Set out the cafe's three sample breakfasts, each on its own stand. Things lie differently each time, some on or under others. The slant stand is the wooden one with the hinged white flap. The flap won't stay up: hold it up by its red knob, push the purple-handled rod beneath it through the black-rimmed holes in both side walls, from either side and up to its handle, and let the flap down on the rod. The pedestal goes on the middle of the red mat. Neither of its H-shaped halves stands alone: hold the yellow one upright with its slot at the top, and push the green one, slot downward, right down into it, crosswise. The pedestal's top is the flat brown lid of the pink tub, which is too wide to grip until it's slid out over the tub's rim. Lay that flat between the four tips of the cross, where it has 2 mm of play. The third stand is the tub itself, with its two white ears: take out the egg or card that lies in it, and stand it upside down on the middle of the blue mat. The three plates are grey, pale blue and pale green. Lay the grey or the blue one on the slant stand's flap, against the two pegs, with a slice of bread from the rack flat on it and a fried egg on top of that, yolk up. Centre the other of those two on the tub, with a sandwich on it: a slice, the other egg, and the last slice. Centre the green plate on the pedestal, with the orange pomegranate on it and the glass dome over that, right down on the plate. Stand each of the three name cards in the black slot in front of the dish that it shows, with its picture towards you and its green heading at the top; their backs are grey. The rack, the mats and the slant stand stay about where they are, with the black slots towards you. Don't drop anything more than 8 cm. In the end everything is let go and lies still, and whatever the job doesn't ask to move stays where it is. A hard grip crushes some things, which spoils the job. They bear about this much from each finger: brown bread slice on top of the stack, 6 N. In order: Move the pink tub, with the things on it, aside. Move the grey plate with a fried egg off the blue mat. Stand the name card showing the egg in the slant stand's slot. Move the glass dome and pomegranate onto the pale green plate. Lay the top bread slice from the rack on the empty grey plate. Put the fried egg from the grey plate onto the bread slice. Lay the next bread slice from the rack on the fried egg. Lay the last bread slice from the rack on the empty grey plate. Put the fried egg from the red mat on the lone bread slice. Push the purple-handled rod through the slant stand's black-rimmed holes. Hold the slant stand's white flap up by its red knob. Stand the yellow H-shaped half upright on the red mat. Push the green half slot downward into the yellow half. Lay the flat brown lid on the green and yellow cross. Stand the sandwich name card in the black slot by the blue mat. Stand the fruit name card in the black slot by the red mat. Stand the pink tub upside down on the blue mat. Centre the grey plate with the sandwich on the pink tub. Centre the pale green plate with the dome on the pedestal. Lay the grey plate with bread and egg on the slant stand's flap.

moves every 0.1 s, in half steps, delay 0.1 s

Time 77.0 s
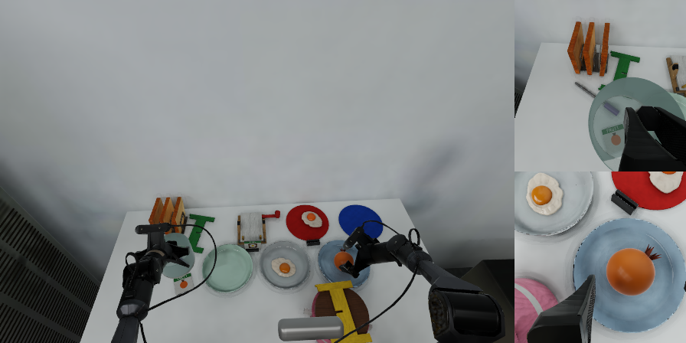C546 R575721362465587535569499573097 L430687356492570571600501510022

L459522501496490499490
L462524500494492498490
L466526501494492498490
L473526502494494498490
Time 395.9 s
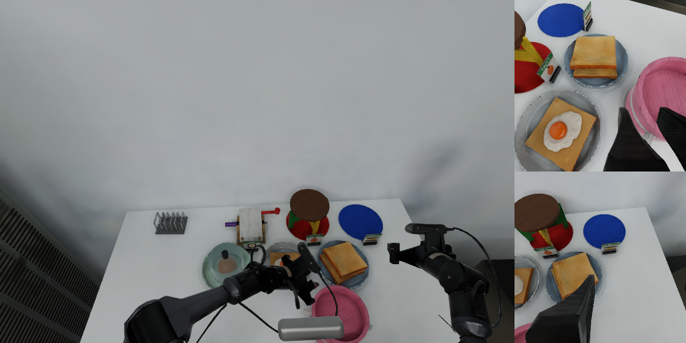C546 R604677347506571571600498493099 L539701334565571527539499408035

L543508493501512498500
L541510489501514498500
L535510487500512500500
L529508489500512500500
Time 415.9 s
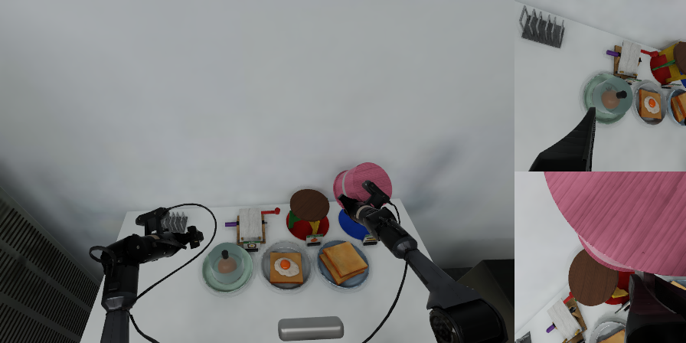C546 R574686388499570571574548453010 L447670348524578558593465509096

R537560511475508480491 L441516482513494525500
R539568508470508479491 L438516482513494528500
R541574509468508480491 L433518478514494531500
R536568506471506482491 L439516480513494528500
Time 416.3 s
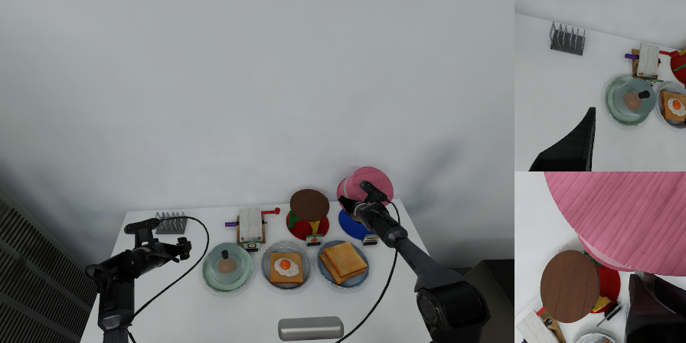C546 R580695392509578562577534446010 L437672343511577563597479509096

R536576503469506481491 L439522480513496528500
R534580501469506481491 L438526482513496528500
R536580503469506481491 L441528482513494528500
R526556495477506487491 L463516492512496517500
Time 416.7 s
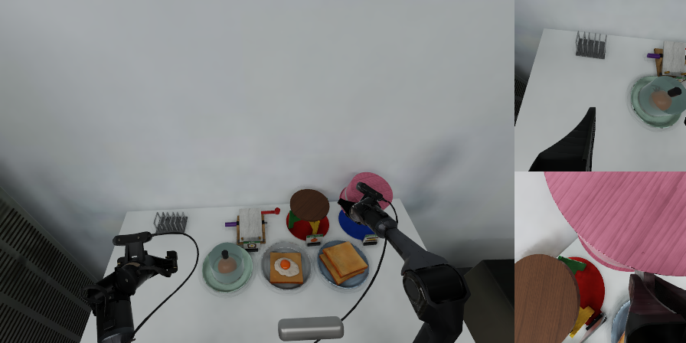C546 R584705395518584551578519441010 L427676338498574567599495509096

R522548492480506490491 L482506501507496508500
R517544491482504491491 L492498507506498502500
R517546491482504491491 L495498506506496499500
R517544488482504491491 L495498506
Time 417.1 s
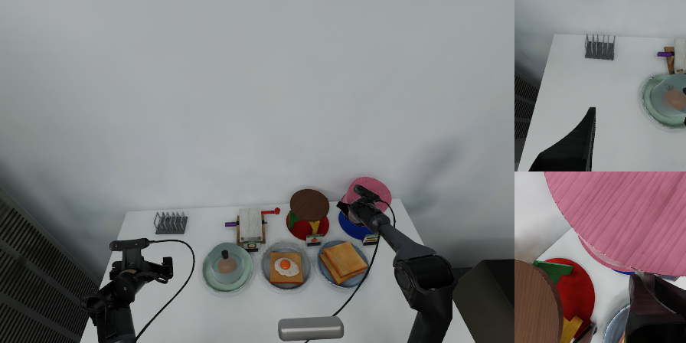C546 R587713396522587544579511439010 L424678337493572569600501509096

R517538488483506492491 L495500506504496498500
R515532487485506493491 L496500505
R515528487487506495491
R514528485487506495491
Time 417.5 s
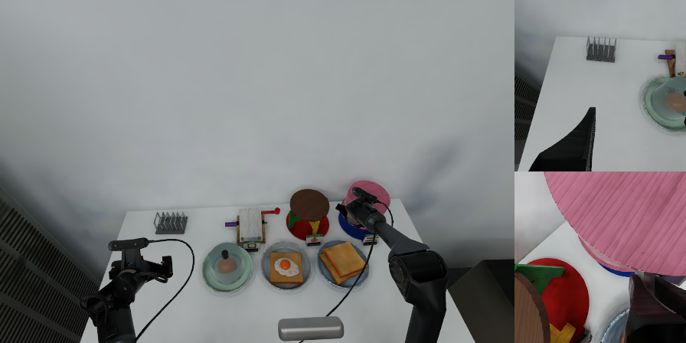C546 R588717397524588540578506438010 L424677338493571570600501510096

R514528485487504495491
R514526485487504495491
R512520484489504494491
R511514483491504495491
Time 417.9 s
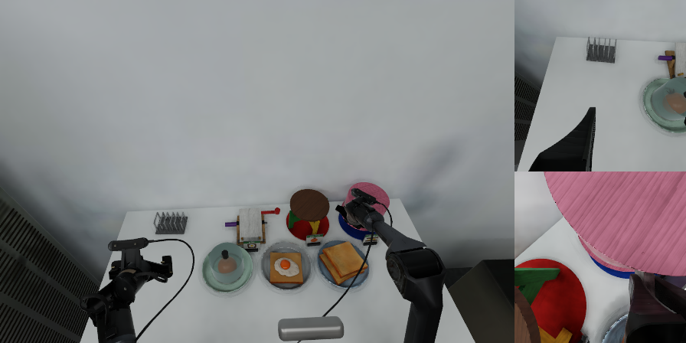C546 R588720397526589537578503438010 L424677338492570571599501510096

R509510482491506495491
R509510482491506495491
R509510482491506498491
R506512482491506498491
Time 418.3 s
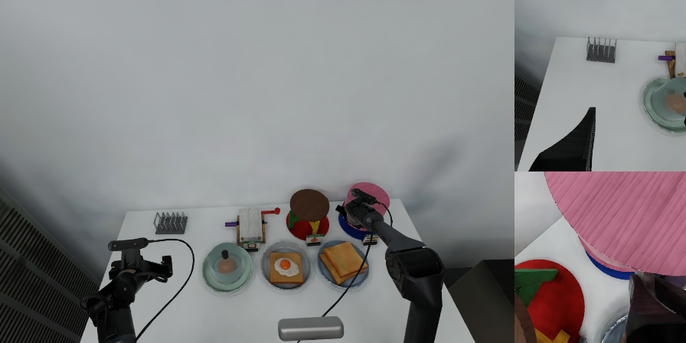C546 R589720397527589537579502438010 L424677338492570571599501510096

R505510484493504499491
R504508488496504499491
R501506493
R499506494
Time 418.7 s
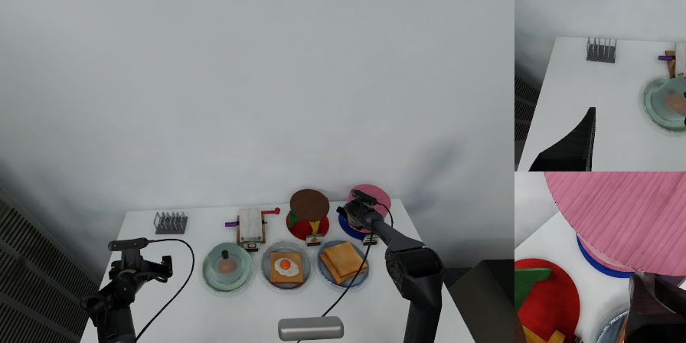C546 R590721396528590534578500437010 L424677338492570571599501510096

R501504496
R501504496
hold
hold
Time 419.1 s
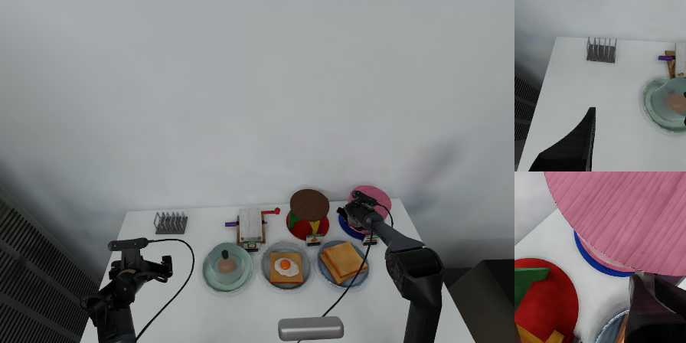C546 R590722395528590533577499436010 L424677338492570571599501510096

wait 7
R498508503
R498516503
R496520505
R498524503
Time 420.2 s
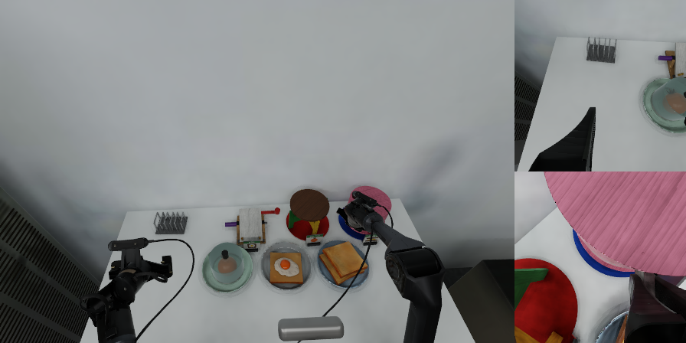C546 R590722395528590534577500436010 L424677338492570571599501510096

R498522503
R498520503
R499520502
R499520502
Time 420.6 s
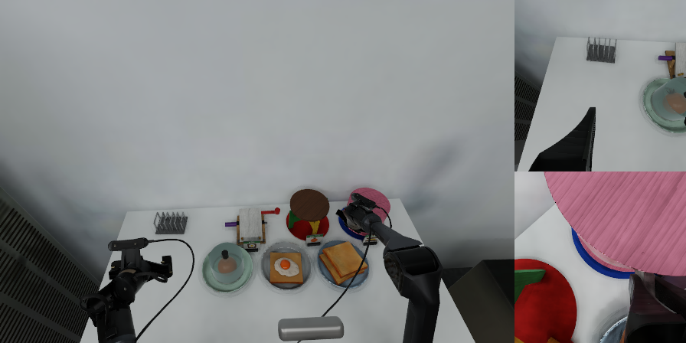C546 R590725395528590533577500436010 L424677338492570571599501510096

R497516500
R497510500
R499506502
R497504500
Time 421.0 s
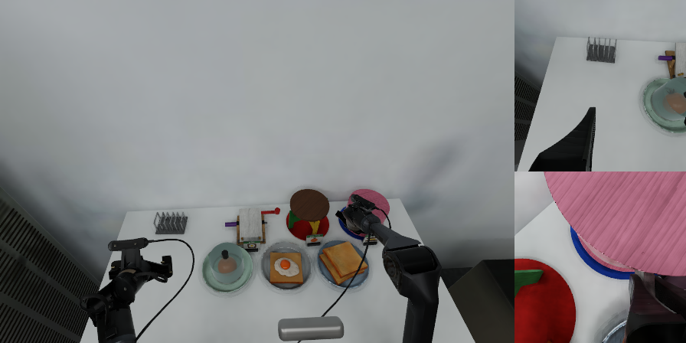C546 R590727395528590533577500436010 L424677338492570571599501510096

R497504500
hold
R499502502500498500525
R499502502500498500525
R498500499500498500518
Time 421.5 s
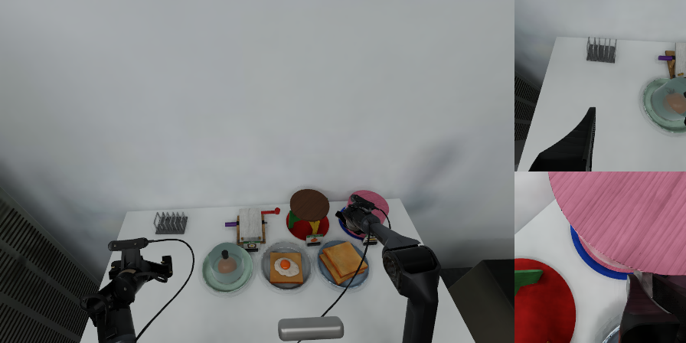C546 R590727396528590534577500436023 L424677338492570571599500510096

hold
R501502496
R501502496
R501502496
R501502496
R500502497
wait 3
R493482489
R486462482
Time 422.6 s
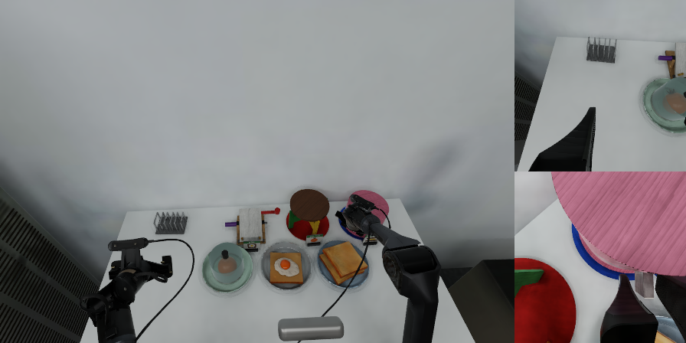C546 R590727396528590534578500437033 L424677338492570571599500510096

R484446465498502506500
R487440452497502510500
R495462432497502520494
R503484418499502527494
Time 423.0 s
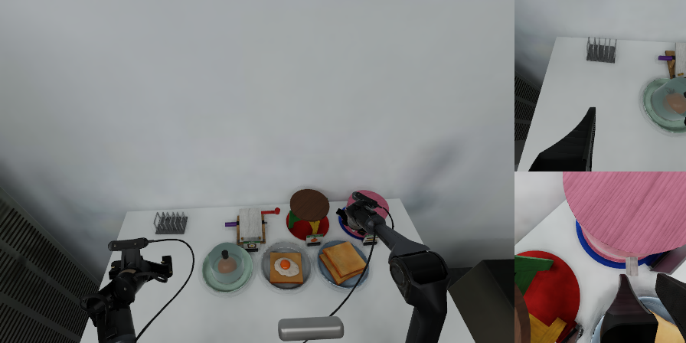C546 R588718390525590535577503437032 L424677338492570571599500510096

R505500428499502527500
R510508432502502530500
R509510431504502531500
R506508437505502529500
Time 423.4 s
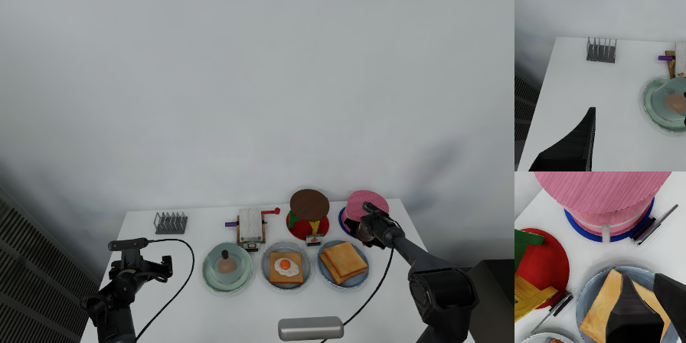C546 R589718377511594533576514436028 L424677338492570571599500510096

R506510437504502531494
R507512432504502531494
R507512439503504528500
R504516437505504529500
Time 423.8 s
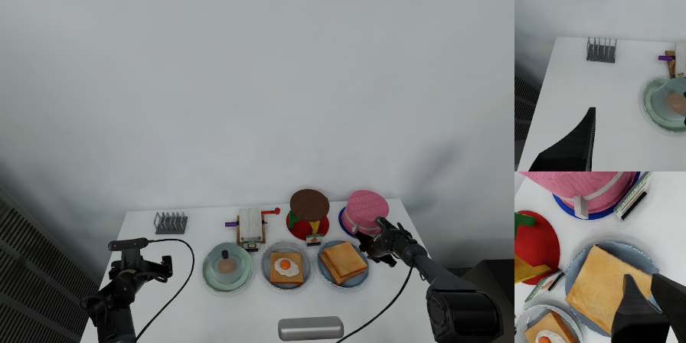C546 R590720364495594534572527436023 L424677338492570571599500510096

R505518438505504529500
R504518442505502529500
R503510467504502518500
R501510473503500515500
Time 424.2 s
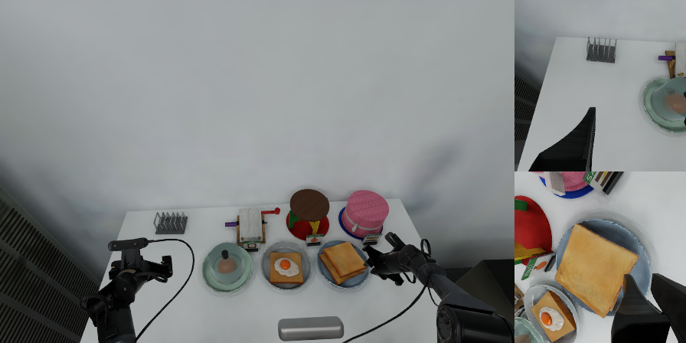C546 R591722353481592535566539435023 L424677338492570571599500510096

R500512474502502514500
R498516470500500516500
R497514475500502516500
R498512480500500513500
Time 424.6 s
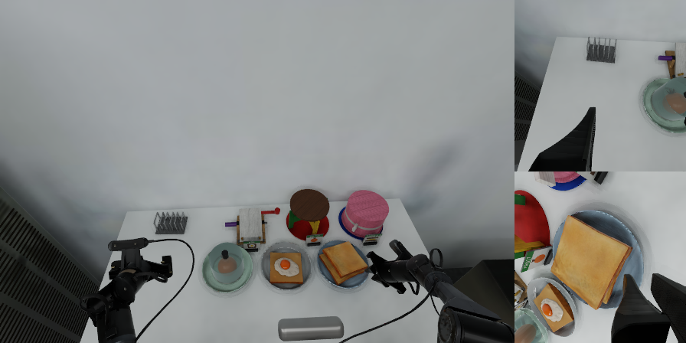C546 R591724349475590537563544436023 L424677338492570571599500510096

R496510482500500510500
R497508485500500510500
R497510485500502510500
R497508485500502510500
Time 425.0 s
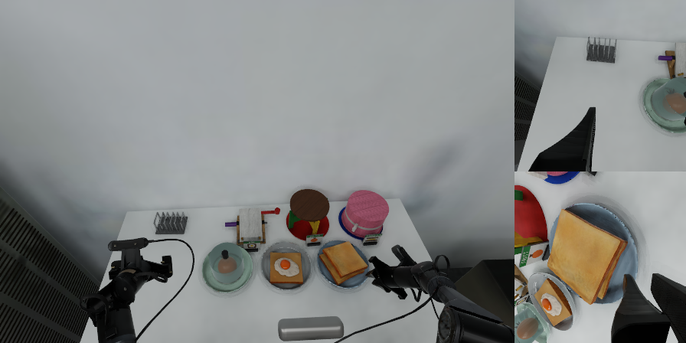C546 R591726346471588537561547436023 L424677338492570571599500510096

R497506488498502509500
R498504493498502506500
R497502498
hold
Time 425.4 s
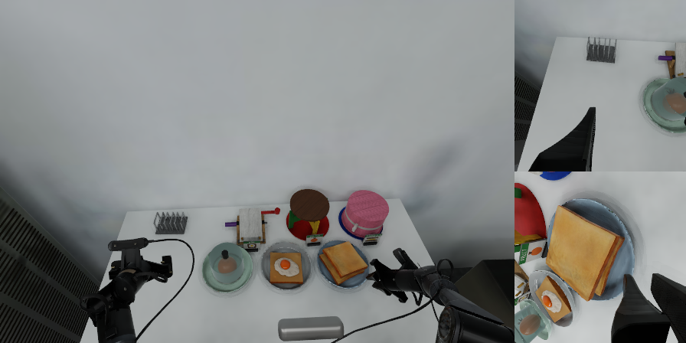C546 R591727345469587537559549436023 L424677338492570571599500510096

hold
R491520505
R484534510499500504500
R486540512
R489538514
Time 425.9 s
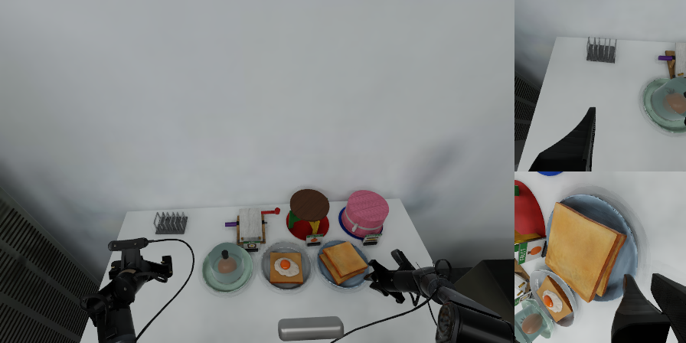C546 R589729345466587537558550435023 L424677338492570571599500510096

R490534513500500500500
R491530511
R492526507
R493520505
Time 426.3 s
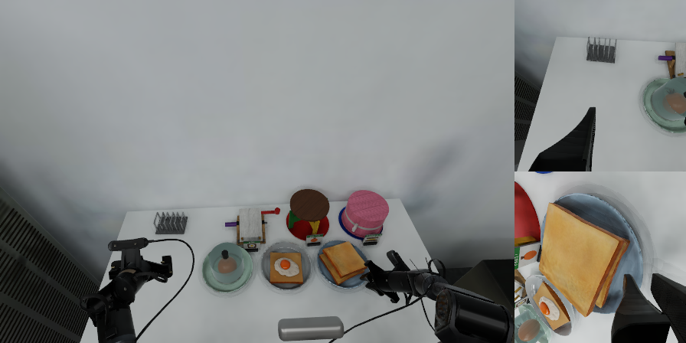C546 R588734347466586538557551435023 L424677338492570571599500510096

R493518505
R493518505
R493520505
R495518503
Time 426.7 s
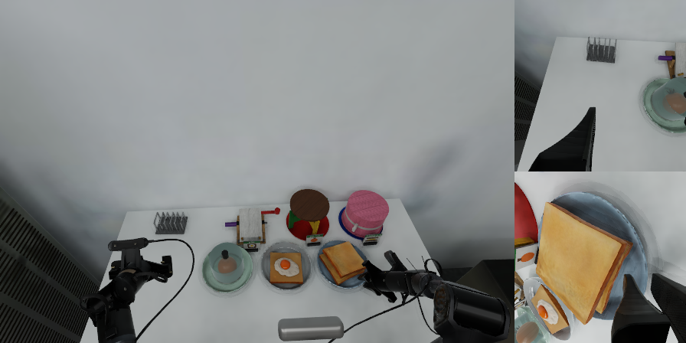C546 R587736348466586538557551436023 L424677338492570571599500510096

R496514502
R498510499
R498508499
R500508497
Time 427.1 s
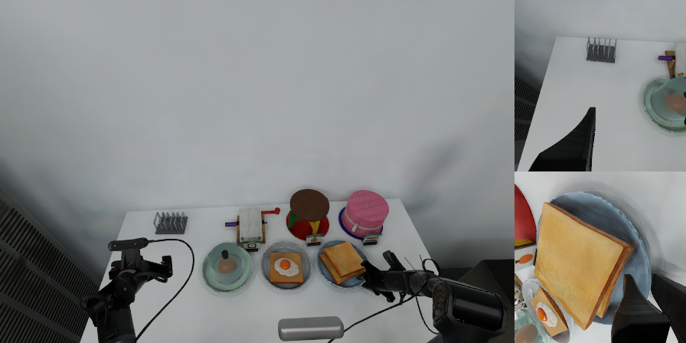C546 R587737349467586538557551436023 L424677338492570571599500510096

R500508497
R498506499
hold
hold
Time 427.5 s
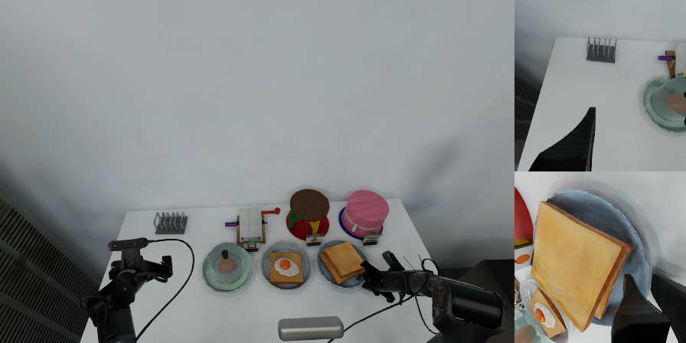C546 R586738349467587538557550435023 L424677338492570571599500510096

hold
hold
R500500500499500502477
R500500500499500502477
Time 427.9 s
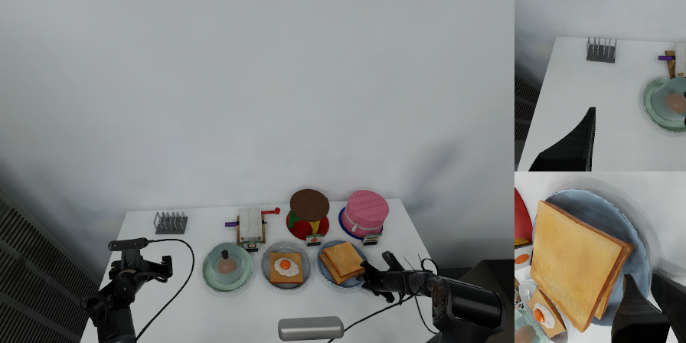C546 R586738349467587537557550435016 L424677338492570571599500510096

R500498500502502501491
R500498500502500501495
R500498500502500501495
R500498500500500500495
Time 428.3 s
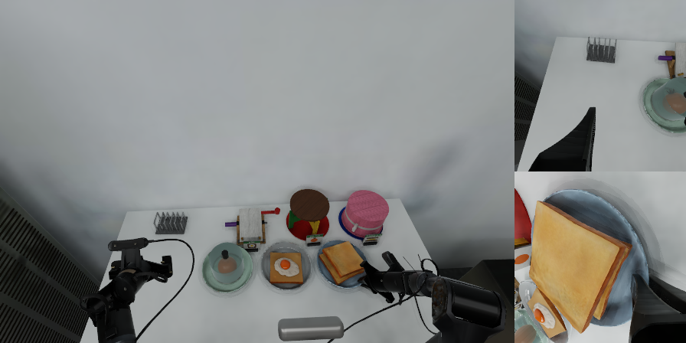C546 R586739349467587537557550435005 L424677338492570571599500510096

R500486500
R501474498
R500448500
R500424503
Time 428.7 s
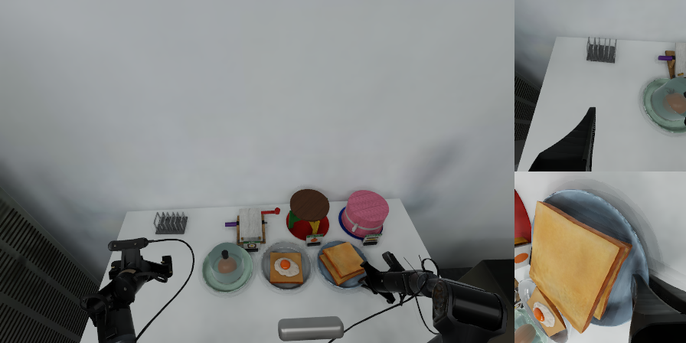C546 R586737348467587536557549434006 L424677338492570571599500510096

R502438507
R502464507
R504484508
R505486509
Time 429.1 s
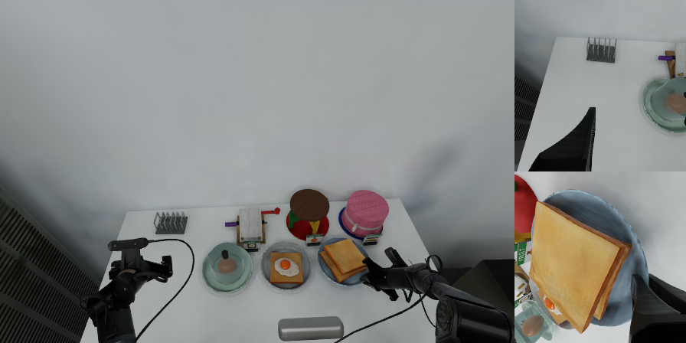C546 R586730347466587535557549434006 L424677338492570571599500510096

R504486511
R506486512
R505490509
R503494505
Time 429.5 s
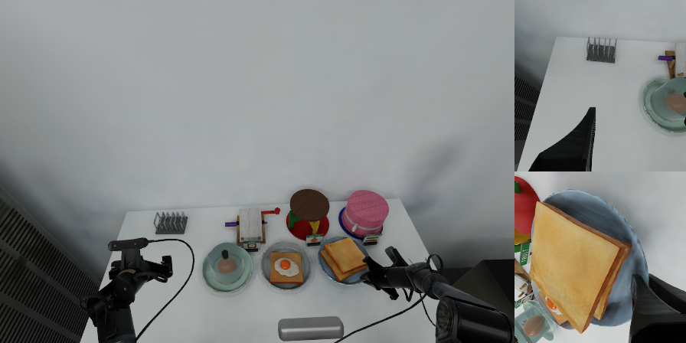C546 R586729348466587536557550435006 L424677338492570571599500510096

R502496501
hold
hold
hold
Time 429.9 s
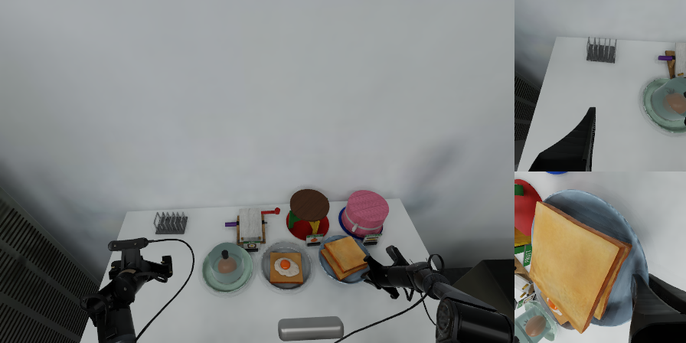C546 R586729348466587537557550435006 L424677338492570571599500510096

hold
R505470507500502500495
R509440512500504497495
R514418518500506497495
R515414520498508499495
R514416524497508500495
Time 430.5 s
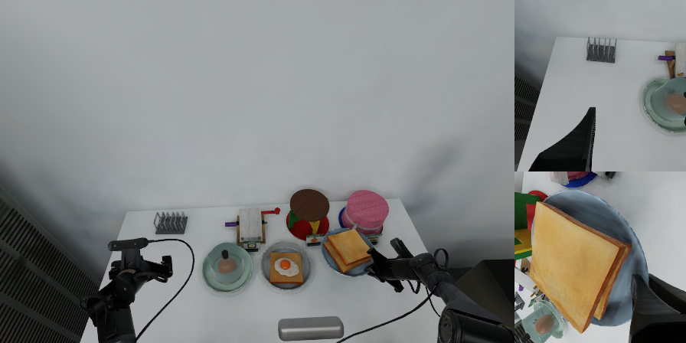C546 R588719351468587539556550434006 L424677338492570571599500510096

R518418529497508500495
R523422536498510499495
R525424542500512500495
R531432552500514500495
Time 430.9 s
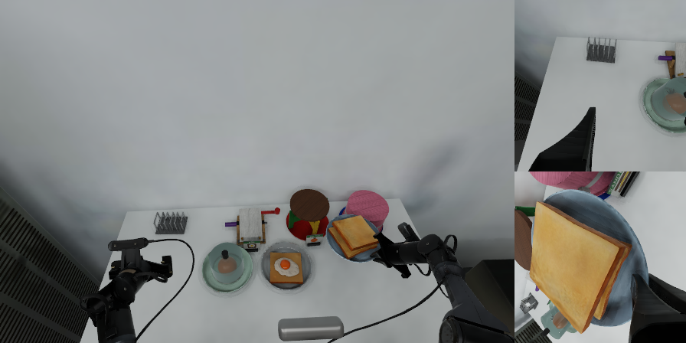C546 R591705356470587539554549432006 L424677338492570571599500510096

R533440559500516500495
R537454567497518500495
R539464571497518500495
R529480551497514500495
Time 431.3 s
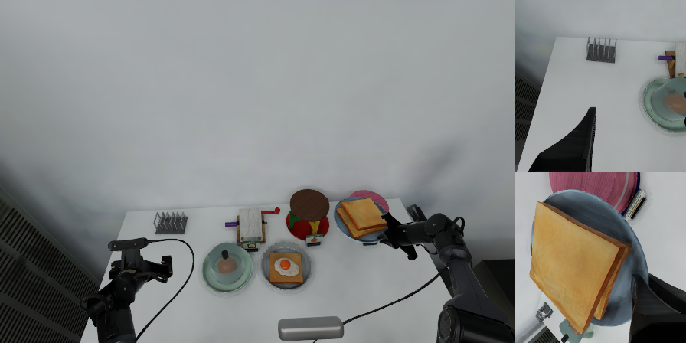C546 R596694366473587541548549428006 L424677338492570571599500510096

R529490553500514500495
R535494563500514500495
R529498553500512500495
R533506559500514500495
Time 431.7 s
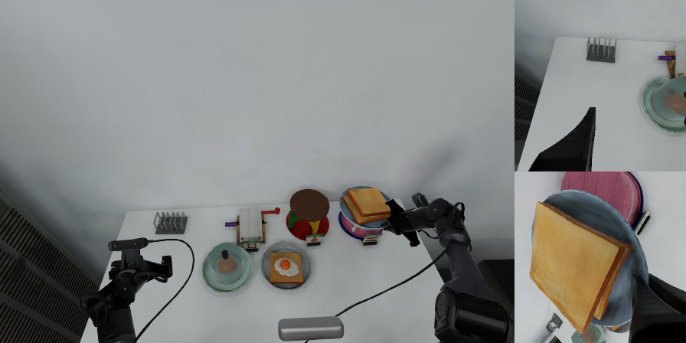C546 R601691375476587543543549424006 L424677338492570571599500510096

R535516565500516500495
R528516555501512498495
R528526552501512498495
R526530551504510498495
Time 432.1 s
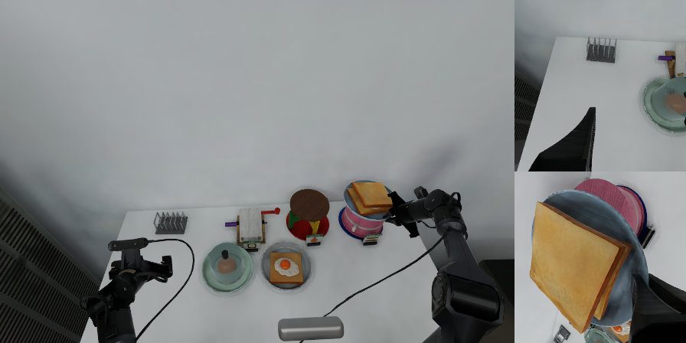C546 R605693382479588542538547420006 L424677338492570571599500510096

R526532551504510498495
R520522539504508498495
R517520531504508498495
R512520527507506498495
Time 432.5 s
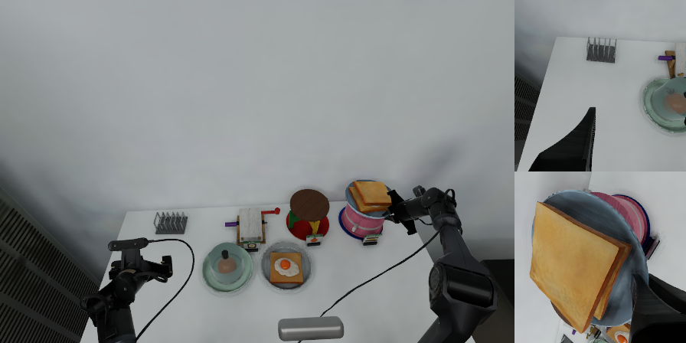C546 R608698388480588542535547419006 L424677338492570571599500510096

R512522527507506498495
R510524523505504497495
R508524519
R505524516
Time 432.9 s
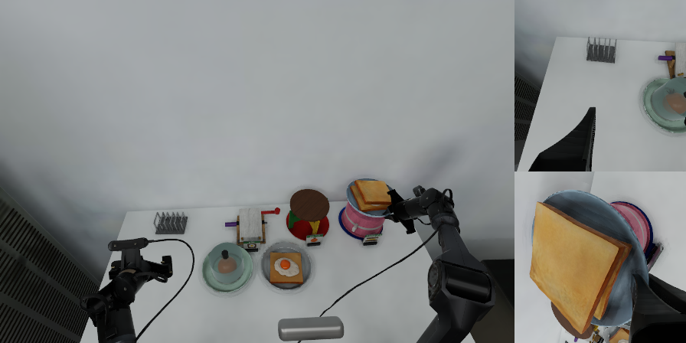C546 R610700390482588544533548418006 L424677338492570571599500510096

R505524516
R505524516503502500495
R503520515
R501514511
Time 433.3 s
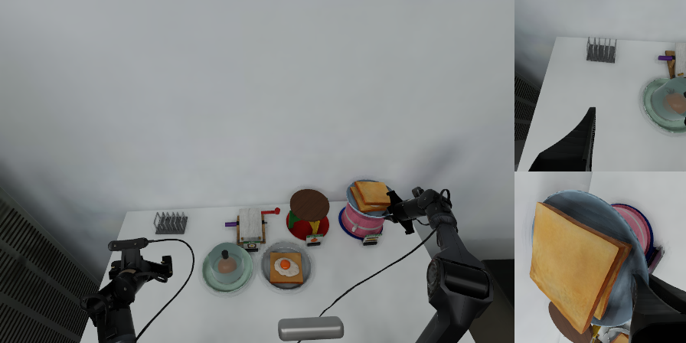C546 R611703392483588544533547418006 L424677338492570571599500510096

R500510510
R501506508
R500506510
R498506509
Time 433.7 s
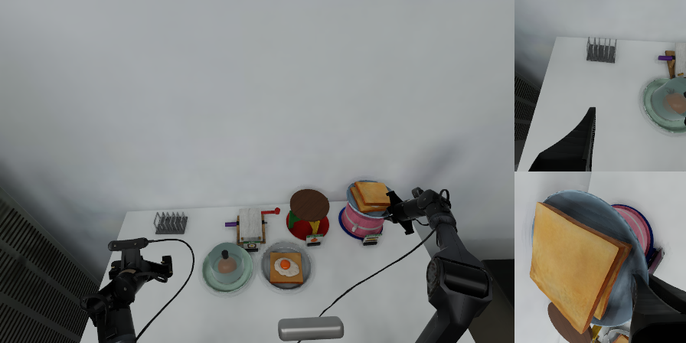C546 R611704392483588544533547418006 L424677338492570571599500510096

R499506507
R499504504
hold
hold
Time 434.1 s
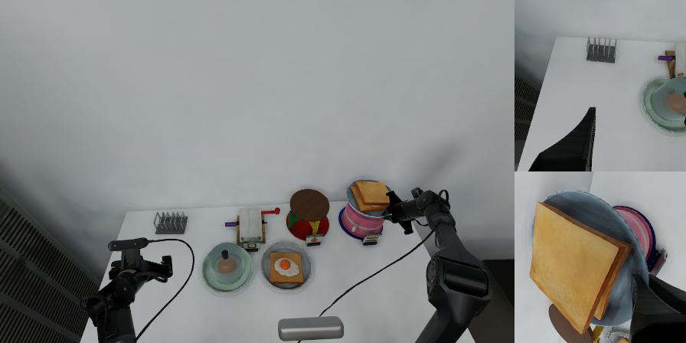C546 R611705393483588545532548418006 L424677338492570571599500510096

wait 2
R500508500
R500516500
R500520500502500501495
R500520500
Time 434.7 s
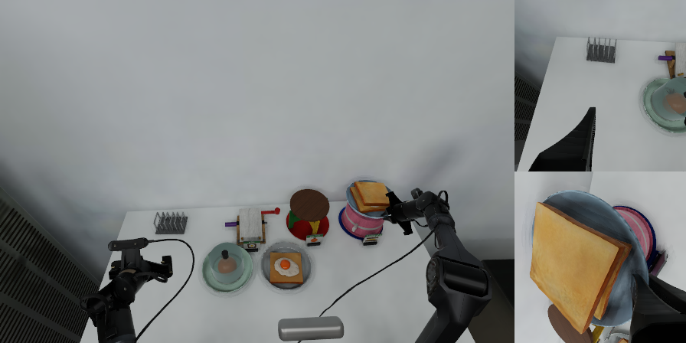C546 R611706393483588545532548419006 L424677338492570571599500510096

R502514501
R504514501
R504516501
R504514501
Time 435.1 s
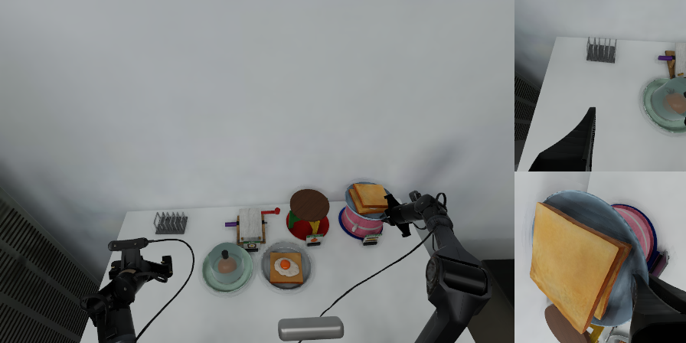C546 R610709393482587546532549419006 L424677338492570571599500510096

R504510498
R504502498
hold
R503498500
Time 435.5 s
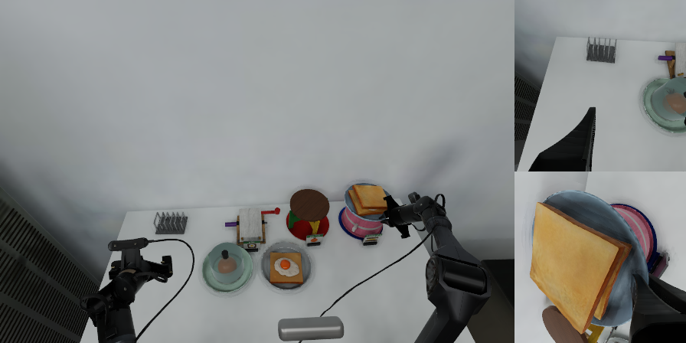C546 R610710393482587546532549419006 L424677338492570571599500510096

R504500498
R504498498
R503500500502500501517
R503500500502500501517
R500500500500500500512
hold
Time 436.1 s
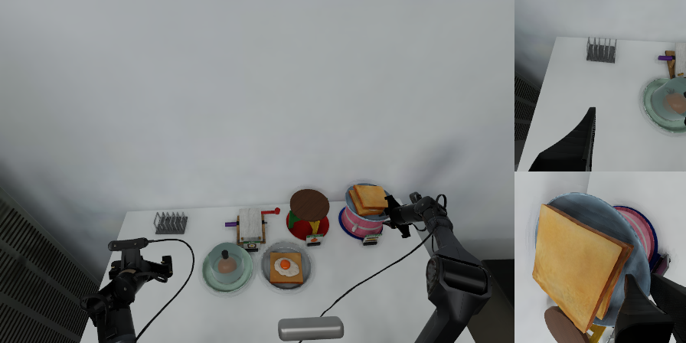C546 R611710393482587547532550419020 L424677338492570571599500510096

R498502496
R498502496
R498502496
R498502496
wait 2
R503482487
